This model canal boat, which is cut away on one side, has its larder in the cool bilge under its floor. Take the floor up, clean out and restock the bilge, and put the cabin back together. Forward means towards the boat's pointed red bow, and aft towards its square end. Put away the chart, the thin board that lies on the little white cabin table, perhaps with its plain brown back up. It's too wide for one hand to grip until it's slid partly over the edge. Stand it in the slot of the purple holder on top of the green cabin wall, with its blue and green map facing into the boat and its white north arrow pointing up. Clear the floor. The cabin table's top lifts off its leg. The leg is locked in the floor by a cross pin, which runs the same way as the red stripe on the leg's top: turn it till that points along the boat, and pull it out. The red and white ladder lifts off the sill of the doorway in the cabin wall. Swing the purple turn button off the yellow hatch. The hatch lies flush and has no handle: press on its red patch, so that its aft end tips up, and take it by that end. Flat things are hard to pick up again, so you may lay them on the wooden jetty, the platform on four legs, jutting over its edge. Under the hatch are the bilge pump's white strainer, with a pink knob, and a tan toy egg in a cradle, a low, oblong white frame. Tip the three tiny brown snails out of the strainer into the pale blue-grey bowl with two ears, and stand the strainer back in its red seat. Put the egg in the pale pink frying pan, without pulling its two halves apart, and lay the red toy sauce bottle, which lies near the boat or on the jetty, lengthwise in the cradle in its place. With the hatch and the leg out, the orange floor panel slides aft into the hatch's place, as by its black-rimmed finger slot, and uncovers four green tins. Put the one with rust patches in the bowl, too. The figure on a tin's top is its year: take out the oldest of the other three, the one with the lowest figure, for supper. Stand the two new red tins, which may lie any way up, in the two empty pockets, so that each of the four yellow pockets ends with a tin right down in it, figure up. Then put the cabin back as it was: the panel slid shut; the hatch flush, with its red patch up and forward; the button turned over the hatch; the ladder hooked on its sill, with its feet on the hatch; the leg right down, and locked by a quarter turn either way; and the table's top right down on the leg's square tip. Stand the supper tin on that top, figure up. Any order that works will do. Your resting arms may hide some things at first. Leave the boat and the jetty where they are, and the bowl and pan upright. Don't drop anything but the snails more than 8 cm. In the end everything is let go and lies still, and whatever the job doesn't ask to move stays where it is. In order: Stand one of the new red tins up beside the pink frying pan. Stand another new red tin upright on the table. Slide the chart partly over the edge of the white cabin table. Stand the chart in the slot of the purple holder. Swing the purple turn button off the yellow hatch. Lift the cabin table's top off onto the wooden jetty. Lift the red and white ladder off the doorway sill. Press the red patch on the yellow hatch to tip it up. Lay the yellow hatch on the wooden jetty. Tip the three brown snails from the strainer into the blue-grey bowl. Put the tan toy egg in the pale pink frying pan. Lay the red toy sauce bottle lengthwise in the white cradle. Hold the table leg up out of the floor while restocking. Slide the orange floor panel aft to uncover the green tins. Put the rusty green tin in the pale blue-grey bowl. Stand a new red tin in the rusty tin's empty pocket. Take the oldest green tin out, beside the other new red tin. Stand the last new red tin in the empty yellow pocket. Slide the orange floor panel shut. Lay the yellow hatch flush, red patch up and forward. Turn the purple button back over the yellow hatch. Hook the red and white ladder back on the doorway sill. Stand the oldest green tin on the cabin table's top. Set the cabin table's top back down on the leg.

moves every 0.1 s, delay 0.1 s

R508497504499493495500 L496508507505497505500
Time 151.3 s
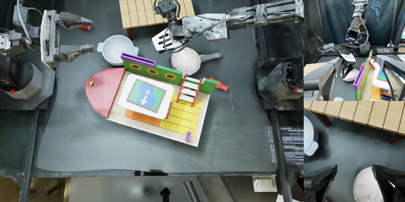C573 R515684358481592535410498457063 L463631332599488508508499400063

R516495509497487491500 L493516515511493509500
R522492513496484489495 L490521520514491513500
R524487516495484490495 L489522520513491514500
R523484515494483492494 L489524521512492515500
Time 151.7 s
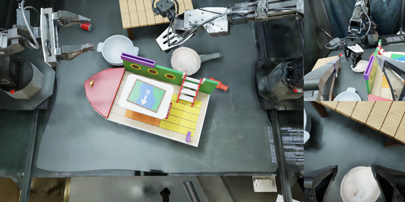C573 R521685361487595530419507442061 L461636337599498515515515402063

R523484514494482492500 L489523521512493515500
R523485514493482494495 L489524521512493517495
R523484514492482495500 L489523521512494518495
R523485514491482496495 L489522521510495518495
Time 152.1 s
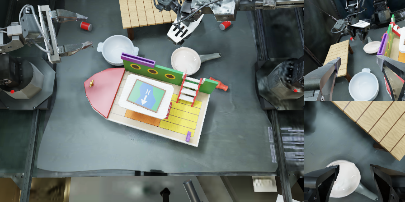C573 R529682366493598520437511423054 L456645344596515524519533407060

R523485514491482497500 L489518521509496518500
R523485513491482499500 L490515521508497518500
R523486513490482500500 L491516522507498519500
R523487513490482501500 L491516522504498519500
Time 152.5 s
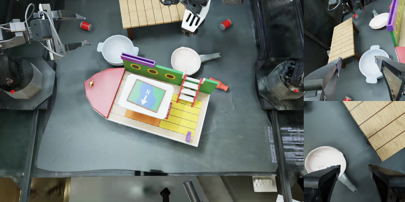C573 R537679371495600508460505409051 L452655351588535533513549414057

R522489512489482502500 L491517522500498519500
R522492512489483504500 L491517521497499519495
R521493512489483505500 L491517521496500519495
R521495512488483507500 L491517522494502519500
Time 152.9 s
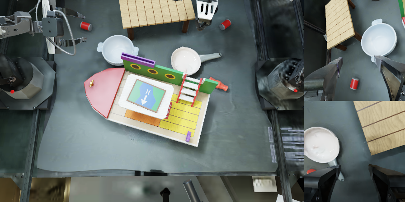C573 R545677376495600494484493402051 L447663359575556535499553415054

R521498511488483508500 L491518522492503518500
R521502511487484509500 L491519523489504516500
R521506511487485509500 L491519523487505515500
R521511510486486510500 L491519523484506511495
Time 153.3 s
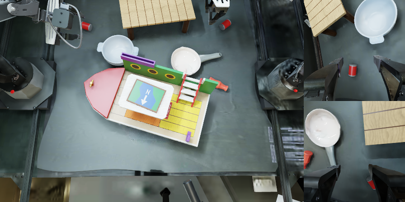C573 R553677381489597479508480402051 L442672367560576525483543411053

R521512509485487511500 L491519523482507508495
R520514509486488513500 L491519524481507503500
R519514509486489515500 L492519524480508500500
R518513509487490517500 L492518523480508495500
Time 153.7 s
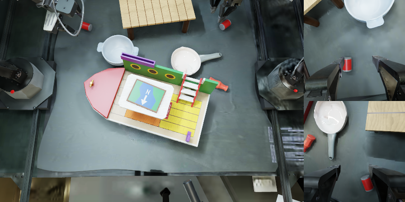C573 R561682385483591462530468410051 L437682375552585501470520407048

R518513509488491519500 L493516523481507491500
R517512509489493520500 L494515522483506487500
R516511509490494521500 L495514521484506485500
R515511509492496522500 L495513521486505482500
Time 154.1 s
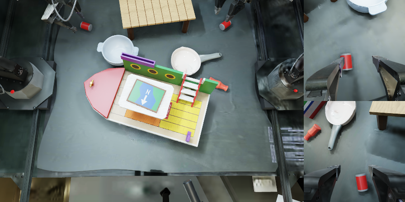C573 R568688389470580448548466419051 L433690382558578477461502408048

R514510510493497523500 L495511520488504481500
R514509510495498524500 L495510520490502479500
R514508510496499523500 L496508519492502479500
R508504508497501516500 L498503513495501485500
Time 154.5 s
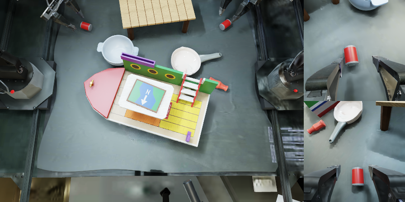C573 R574693392454566441561475425051 L430697388572559463456497410048

R507503508499501515500 L501497508499500492500
R506502508500501516500 L503493504501500496500
R507502508500501515500 L504492503
R505500507499502510500 L504492502
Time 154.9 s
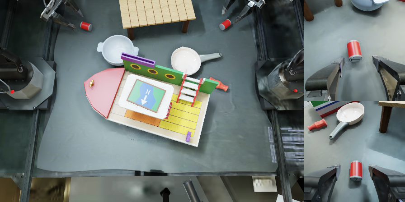C573 R577696394444557440565485426051 L429699390576551461456498410048

R503499506500502509500 L503492502
R502499505501502510500 L502493502
R504500506501502511500 L502495502
R505500506500502510500 L501496501
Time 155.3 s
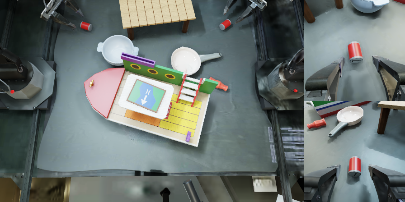C573 R579698396438551441566493425051 L429698390577550461456499410048

R505500505500502510500 L501497501
R503498505501502508500 L501497500
R501497504500502505500
R500496503500501503500
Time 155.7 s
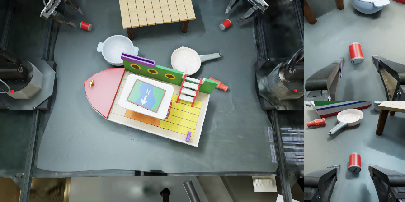C573 R581699397433546442565499424051 L430697391577551462456500410048

R499496502
R499495502
R499495502
R499496502
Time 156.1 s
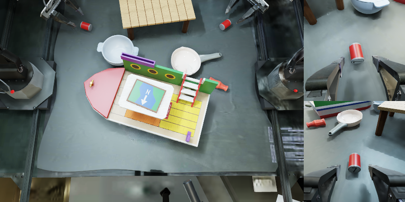C573 R581699397432545442565500424051 L430697391577551462456500410048

R500498502
hold
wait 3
R495504496500499500500 L506506498499497500500
R491507493 L511510496499494500500
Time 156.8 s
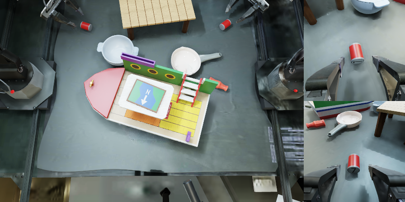C573 R581698397432544442565501424051 L430697391578551462456500410048

R490509491499498500500 L511510495499495500500
R489509488498497499500 L510510493499496500500
R489509487498497499500 L508510493498496500500
R490508488499497499500 L508510493498496500500
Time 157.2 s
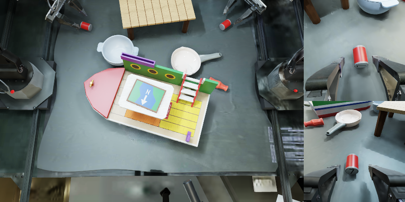C573 R579700397432545442565501424051 L434699391580551467461501408048

R490507488499497500500 L507510493498497500500
R492506489 L506509492498498500500
R492507489 L505509492
R492507489 L505510492
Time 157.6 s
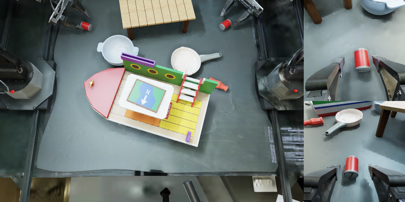C573 R576701395433545441566502425051 L436701390581551470464502407048

R493506490 L505510493497499501500
R495505491 L503508494
R496504492 L501507494
R497503492 L499506493497500500500
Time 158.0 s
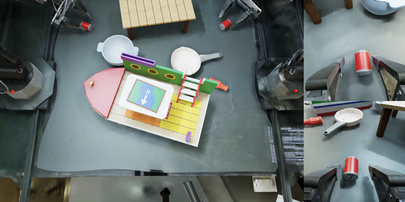C573 R575703394433545441566502425051 L437702390581551471465502406048

R497503492 L499506494497500500500
R498502494 L499506493497500500500
R499501497 L499506493497500500500
L499504495
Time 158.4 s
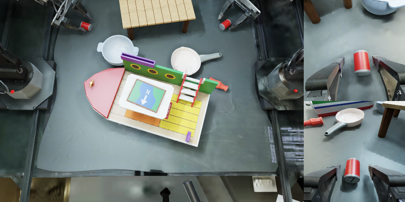C573 R575703393433544440567501426051 L438703389581551471465501406048

L500502498
hold
R500500500500500499468 L500501499500500500470
R500500500500500500468 L499500500500500500470
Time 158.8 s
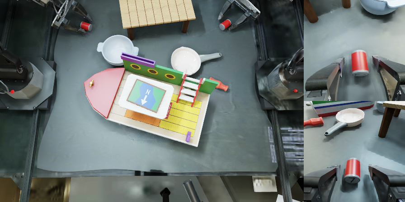C573 R575703392433544440567501426045 L438703388581550470465500406042

R500500500500500500481 L499500500500500500482
R500500500500500500494 L500500501500500500493
R500499499500500500494 L500500500500500500493
R500500500500500500494 L500500500500500500493
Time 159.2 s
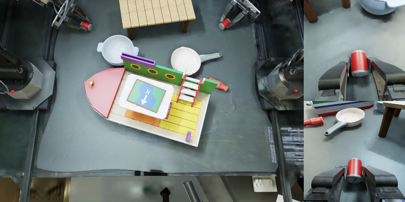C573 R575703392434544440567501426025 L438703388581550470465500406026

R500499500500500500504
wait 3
R496486497503497500500 L501483493499502502490
R493472494506495500500 L502466487498504504490
R489472491510493501500 L504462476499507507490
R487481489512491501500 L506467468500509509490
R487489488512491501500 L507473464500510510490
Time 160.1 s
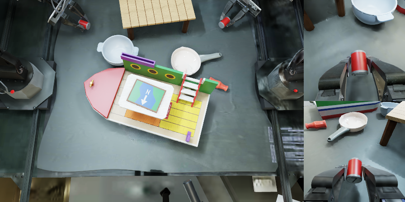C573 R572697389437548439572506431025 L438695383576554465462495408025

R491493493509493501500 L505482474500507507490
R491493493510494501500 L504482475502508507490
R490493492511493501500 L504480472503509509490
R487491489513491502500 L505476467504510510490
